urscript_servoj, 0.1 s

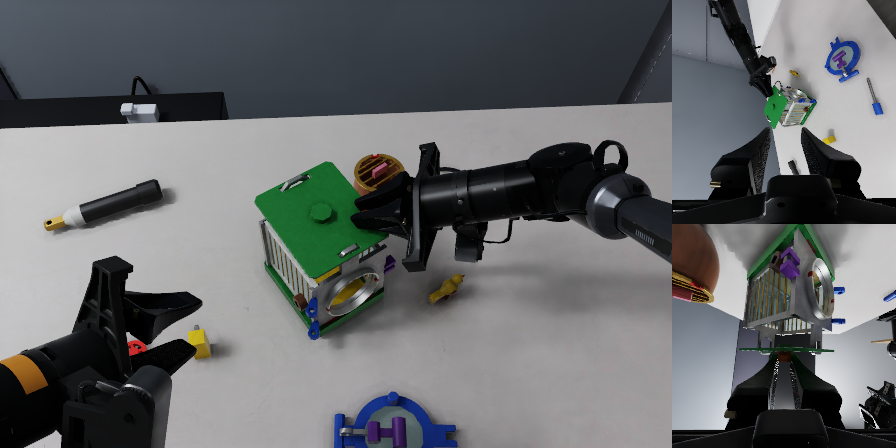R joints 16 112 -71 79 56 62, 400 -47 173, 24 85 -47, -97 25 -4, 16. L joints -34 51 -43 -27 38 111, 217 134 268, 60 -59 -54, -51 24 -83, 40. Camera -8 16 719, 59 -4 -81, -6 -100 0
servoj([0.2818, 1.9528, -1.2453, 1.3776, 0.9834, 1.0762]) # right
rq_move(215) # right
servoj([-0.6000, 0.8831, -0.7577, -0.4678, 0.6616, 1.9390]) # left
rq_move(153) # left

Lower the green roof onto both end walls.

servoj([0.2834, 1.9611, -1.2532, 1.3638, 0.9835, 1.0959]) # right
rq_move(255) # right
rq_move(151) # left
